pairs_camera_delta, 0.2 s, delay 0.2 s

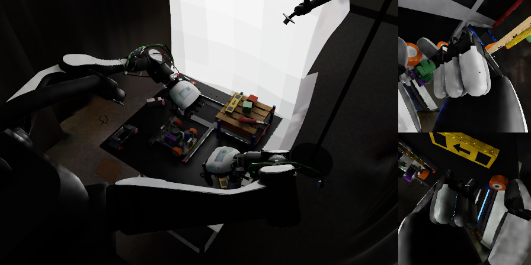R 65 176 977, -34 88 34, 77 47 -44, 51, tips 35 108 72, 37 33 78, 23 74 6, 39 72 -7, 54 70 -19. L -66 -56 1178, -29 87 39, 82 44 -37, 14, tips 36 -93 72, 35 -53 74, 19 -74 13, 34 -73 -1, 49 -73 -14. Camera 899, 0 -64 -77

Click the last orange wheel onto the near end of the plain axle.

R: position x=-2 y=+9 z=-4 rotation rx=-8.3 ry=-7.6 rz=-2.7 grip=-3 | L: position x=+0 y=+0 z=+0 rotation rx=+0.0 ry=+0.1 rz=+0.0 grip=-3 thumb thumb_x=+0 thumb_y=+0 thumb_z=+0 index index_x=+0 index_y=+0 index_z=+0 little little_x=+0 little_y=+0 little_z=+0
